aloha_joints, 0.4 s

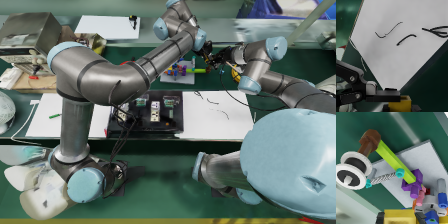R joints 69 -87 121 -150 -53 -67, 603 -228 223, 55 44 -71, -76 63 -20, 36. L joints 54 -45 56 -108 -137 6, 613 -217 222, -36 -64 -68, 55 44 -71, 25. Camera 76 1 753, 38 0 -93, 1 -100 0
[0.942, -0.786, 0.986, -1.886, -2.391, 0.100, 0.29, 1.198, -1.516, 2.111, -2.623, -0.920, -1.176, 0.41]

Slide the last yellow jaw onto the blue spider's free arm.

[0.940, -0.783, 0.987, -1.886, -2.397, 0.100, 0.00, 1.198, -1.516, 2.111, -2.623, -0.920, -1.176, 0.57]
